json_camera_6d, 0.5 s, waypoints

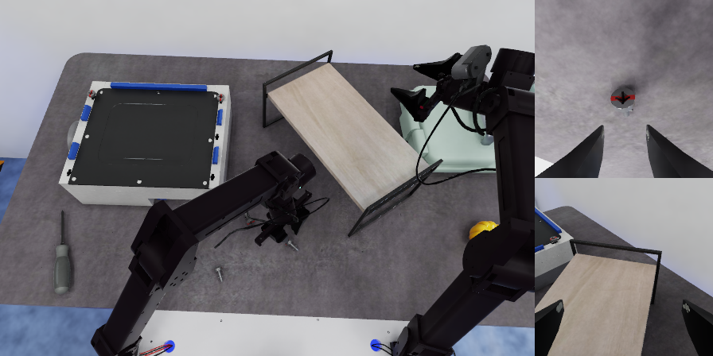R 291 -203 730, -71 -40 59, 67 -64 37, 88. L 55 138 839, 21 67 72, 71 -60 35, 30. Camera 861, 1 -45 -89
{"right": {"position": [0.291, -0.203, 0.730], "rotation": [-0.231, -0.653, -0.721, 0.671, -0.644, 0.369], "gripper": 0.088}, "left": {"position": [0.055, 0.138, 0.839], "rotation": [-0.669, -0.439, 0.600, 0.714, -0.603, 0.355], "gripper": 0.030}}

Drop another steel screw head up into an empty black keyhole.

{"right": {"position": [0.291, -0.203, 0.730], "rotation": [-0.231, -0.652, -0.722, 0.670, -0.645, 0.368], "gripper": 0.088}, "left": {"position": [0.053, 0.156, 0.871], "rotation": [-0.714, -0.402, 0.573, 0.664, -0.649, 0.372], "gripper": 0.030}}
